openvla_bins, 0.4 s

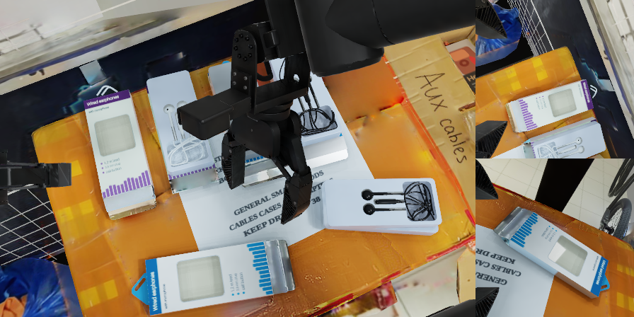R 29 71 643, -3 86 52, -66 -40 63, 102. L -260 20 539, -1 2 100, 100 -2 1, 99. Camera 698, 0 -35 -94

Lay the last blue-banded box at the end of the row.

110 159 121 148 158 173 243 128 128 128 128 128 128 235
